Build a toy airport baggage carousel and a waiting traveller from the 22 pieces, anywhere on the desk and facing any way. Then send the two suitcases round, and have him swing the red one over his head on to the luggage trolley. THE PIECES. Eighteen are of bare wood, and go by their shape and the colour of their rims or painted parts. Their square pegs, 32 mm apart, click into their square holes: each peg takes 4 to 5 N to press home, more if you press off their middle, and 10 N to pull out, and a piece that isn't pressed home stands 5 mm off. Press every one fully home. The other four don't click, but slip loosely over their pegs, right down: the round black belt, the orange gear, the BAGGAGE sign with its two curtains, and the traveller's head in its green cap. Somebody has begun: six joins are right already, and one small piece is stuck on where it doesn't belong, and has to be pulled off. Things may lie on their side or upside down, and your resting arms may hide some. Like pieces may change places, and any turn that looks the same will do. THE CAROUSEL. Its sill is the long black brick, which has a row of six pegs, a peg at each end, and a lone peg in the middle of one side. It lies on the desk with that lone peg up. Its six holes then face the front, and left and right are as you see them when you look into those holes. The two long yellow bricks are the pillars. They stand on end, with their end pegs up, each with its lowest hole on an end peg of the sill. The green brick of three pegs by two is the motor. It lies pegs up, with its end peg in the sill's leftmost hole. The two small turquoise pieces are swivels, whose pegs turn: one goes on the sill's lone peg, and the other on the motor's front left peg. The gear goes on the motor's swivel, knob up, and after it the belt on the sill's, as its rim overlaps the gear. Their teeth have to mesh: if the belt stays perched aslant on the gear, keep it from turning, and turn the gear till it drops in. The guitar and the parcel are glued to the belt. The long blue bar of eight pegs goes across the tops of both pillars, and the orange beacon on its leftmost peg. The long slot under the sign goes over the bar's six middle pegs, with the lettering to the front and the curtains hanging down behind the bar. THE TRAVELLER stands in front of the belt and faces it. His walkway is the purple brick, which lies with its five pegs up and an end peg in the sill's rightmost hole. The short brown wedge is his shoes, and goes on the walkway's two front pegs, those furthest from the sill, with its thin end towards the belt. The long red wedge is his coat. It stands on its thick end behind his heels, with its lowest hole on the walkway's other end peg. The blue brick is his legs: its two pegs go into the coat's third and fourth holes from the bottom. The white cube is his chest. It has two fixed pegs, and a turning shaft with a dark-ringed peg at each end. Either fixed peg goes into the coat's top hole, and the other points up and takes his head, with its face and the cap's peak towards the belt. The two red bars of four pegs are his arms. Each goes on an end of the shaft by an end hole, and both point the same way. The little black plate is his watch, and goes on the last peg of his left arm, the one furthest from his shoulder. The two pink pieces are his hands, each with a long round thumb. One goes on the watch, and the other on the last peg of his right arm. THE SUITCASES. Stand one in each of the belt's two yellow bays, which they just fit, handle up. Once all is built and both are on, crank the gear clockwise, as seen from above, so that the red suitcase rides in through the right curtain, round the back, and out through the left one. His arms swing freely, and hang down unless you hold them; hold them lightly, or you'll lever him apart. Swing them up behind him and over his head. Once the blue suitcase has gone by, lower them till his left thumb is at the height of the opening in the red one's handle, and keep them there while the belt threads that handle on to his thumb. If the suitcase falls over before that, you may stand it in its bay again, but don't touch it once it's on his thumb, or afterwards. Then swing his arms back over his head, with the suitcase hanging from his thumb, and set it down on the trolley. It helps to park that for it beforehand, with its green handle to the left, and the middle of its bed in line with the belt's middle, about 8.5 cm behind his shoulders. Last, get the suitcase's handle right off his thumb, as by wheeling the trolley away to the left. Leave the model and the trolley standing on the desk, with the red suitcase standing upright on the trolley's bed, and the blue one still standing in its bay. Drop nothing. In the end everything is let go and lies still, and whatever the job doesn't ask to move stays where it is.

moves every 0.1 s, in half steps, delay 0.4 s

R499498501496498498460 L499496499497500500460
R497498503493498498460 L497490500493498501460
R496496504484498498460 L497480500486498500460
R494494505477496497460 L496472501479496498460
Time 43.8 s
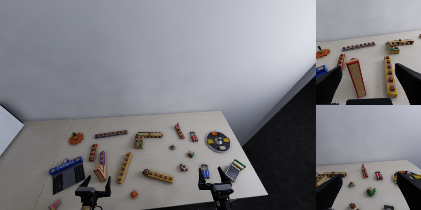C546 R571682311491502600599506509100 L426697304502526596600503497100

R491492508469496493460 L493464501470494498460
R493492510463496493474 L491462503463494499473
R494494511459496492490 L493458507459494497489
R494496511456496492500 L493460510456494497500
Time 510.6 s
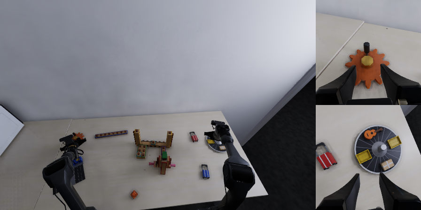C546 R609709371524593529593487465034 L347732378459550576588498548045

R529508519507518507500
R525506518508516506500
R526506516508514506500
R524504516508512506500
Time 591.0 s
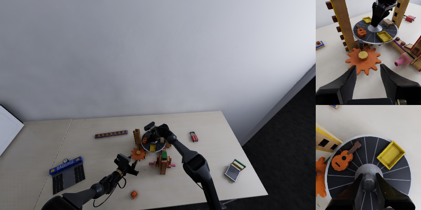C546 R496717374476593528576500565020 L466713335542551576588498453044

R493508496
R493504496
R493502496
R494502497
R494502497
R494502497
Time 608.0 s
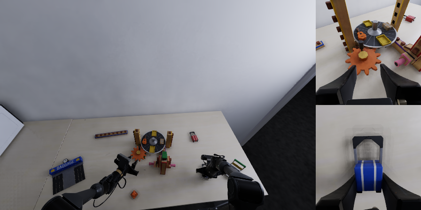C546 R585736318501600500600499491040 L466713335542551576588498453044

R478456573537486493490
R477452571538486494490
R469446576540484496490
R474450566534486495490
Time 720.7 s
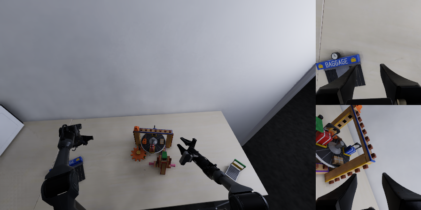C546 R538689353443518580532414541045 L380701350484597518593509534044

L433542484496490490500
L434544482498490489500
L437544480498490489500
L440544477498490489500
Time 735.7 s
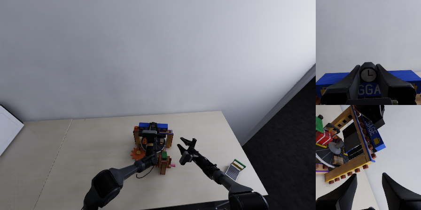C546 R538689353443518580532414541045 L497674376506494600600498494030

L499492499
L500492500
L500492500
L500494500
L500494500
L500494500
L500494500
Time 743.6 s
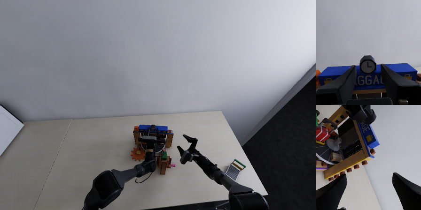C546 R543690355449522583534416543084 L496680368508494599600499492046

R577508512484534504500 L498466504486528508500
R566504509487528504500 L499472501488524508500
R572504506486532502500 L493470496488524511500
R579504502486534502500 L486470488487528515500
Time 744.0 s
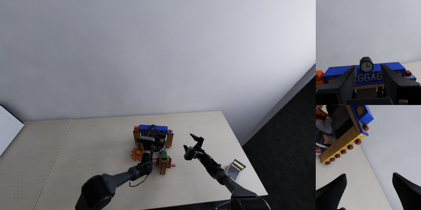C546 R554693358464530588541420544084 L496676366519501598598497481046

R566504501489530502500 L488476490488522514500
R572504495487532504500 L482474481490524515500
R579504491486534505500 L478476474487526518500
R564502492487528504500 L481480477490522515500
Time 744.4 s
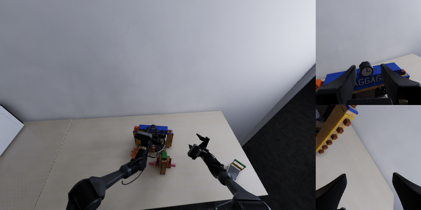C546 R566694359480537591549424542084 L495672365532511594595498468046

R564506486486530508500 L465486472489518521500
R571508482484534509500 L447492467485516528500
R579510475481540512500 L433496456482516533500
R579512473480540514500 L428500447481516535500
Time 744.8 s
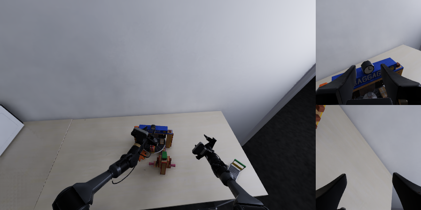C546 R577696358494544590557428539084 L492669362544521587589503455046

R556508478486528511500 L447500459488512525500
R550508477487526510500 L447504459488510525500
R550508475486528511500 L443506454485508522500
R547506477487526510500 L443506457485506522500
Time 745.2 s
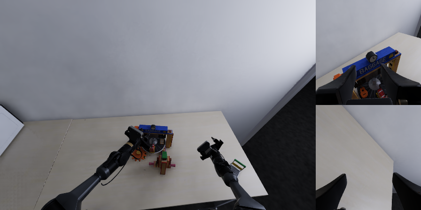C546 R588698355509553584569435533084 L482668356546537581584511447046

R547508475488528511500 L438508457487502524500
R547508475487530512500 L432512457485498525500
R546508476488530511500 L430512458485496525500
R546508476487528510500 L428512455485496525500
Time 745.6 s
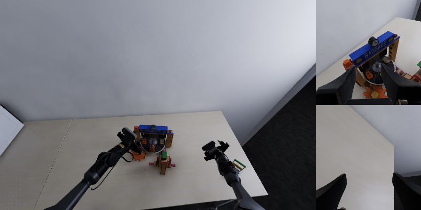C546 R596700351517560578576441529084 L473669348545549575579517441046

R546510473487528510500 L426512451485496525500
R546510473487528510500 L428512447484496524500
R542514472486528511500 L429512446484494524500
R540518470485530514500 L428514444484494524500
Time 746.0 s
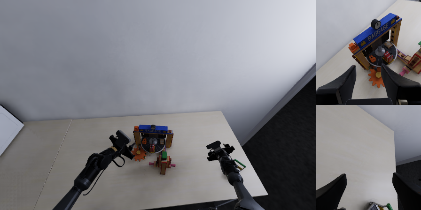C546 R603701348525567570584449519084 L463672342537561570577523440046

R538520473485528514500 L429512446484492524500
R538522470484530518500 L430512443482492522500
R536524469482532519500 L430510440482490522500
R529522473485526517500 L445506450485492517500
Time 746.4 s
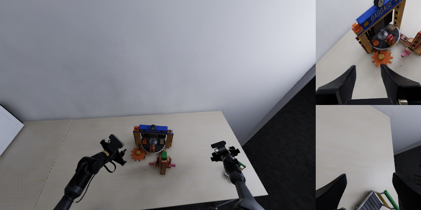C546 R609702343531572562588454510084 L451674333526571565576526441046

R528524471484528518500 L452506455487492515500
R531526468482532522500 L452506455488492514500
R532530467481538526500 L456504459490492512500
R532534467481538529500 L461502465491492511500
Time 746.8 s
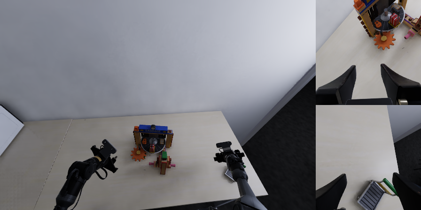C546 R615705339533579551593462498084 L440676324514580559576529442046

R531534468481538529500 L477500478496496507500
R531534468479538528500 L488500490
R528534468479538528500 L494498497
R526536470482538528500 L496498498
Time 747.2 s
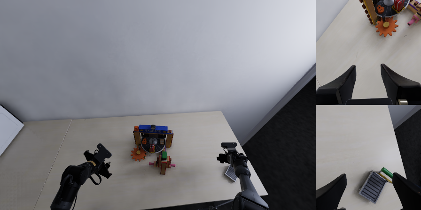C546 R620709335532587538595472484084 L434676317507584554577530443046

R524536470482540528500 L496496498
R519534471481538529500 L496496498
R516534471481538529500 L496496498
R515532469482538531500 L496496498
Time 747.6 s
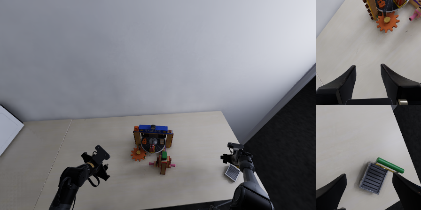C546 R625714331525594523593484466084 L433677316506584553577530444046

R512532469484536529500 L496496498
R509530472484534529500 L496496498
R505530476487528524500 L499496499
R502528482490520518500 L499496499
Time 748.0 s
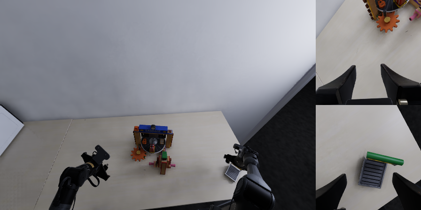C546 R629719327514598510585493448084 L433677316506584553577530444046

R499524484491514514500 L497498497
R498522489493508510500 L496496498
R497520491496506507500 L497496500
R497520494497504506500 L499496499
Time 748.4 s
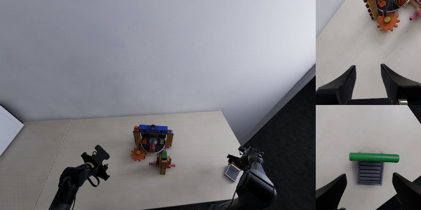C546 R631723324504600503576499435084 L433677316505584553577530444046

R497522494
R496520493 L497496500
R497516494 L497496500
R497510494 L497496500
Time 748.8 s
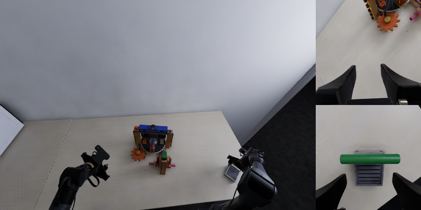C546 R631726323501600501574500433084 L432677316505584553577530444046

R496508496 L499496499
R496508496 L499496499
R496508496 L499496499
R496508496 L497496500
